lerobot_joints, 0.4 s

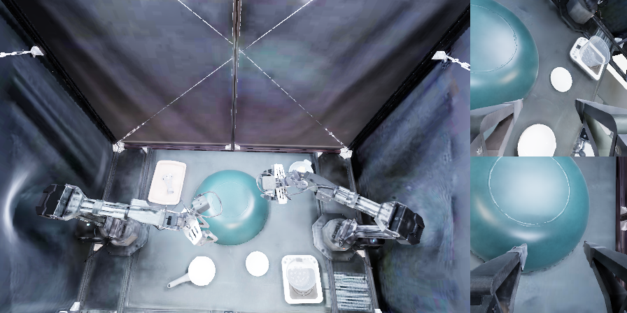R joints -32 -20 32 20 39 -54, 156 -120 211, 15 63 -76, 96 10 27, 63. L joints -6 -20 29 6 39 -52, -35 74 240, -1 -67 -74, -73 -50 46, 63. Camera -213 4 1236, 44 -1 -90, 2 -100 2
{"right_j1.pos": -32.1, "right_j2.pos": -20.4, "right_j3.pos": 32.5, "right_j4.pos": 19.8, "right_j5.pos": 39.3, "right_j6.pos": -53.8, "right_grip.pos": 100, "left_j1.pos": -6.0, "left_j2.pos": -20.0, "left_j3.pos": 28.8, "left_j4.pos": 6.0, "left_j5.pos": 38.5, "left_j6.pos": -52.5, "left_grip.pos": 100}

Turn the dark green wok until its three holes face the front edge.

{"right_j1.pos": -53.9, "right_j2.pos": 2.6, "right_j3.pos": 5.1, "right_j4.pos": 33.2, "right_j5.pos": 76.9, "right_j6.pos": -88.1, "right_grip.pos": 100, "left_j1.pos": -10.5, "left_j2.pos": -0.8, "left_j3.pos": 5.4, "left_j4.pos": 9.9, "left_j5.pos": 68.5, "left_j6.pos": -77.0, "left_grip.pos": 100}
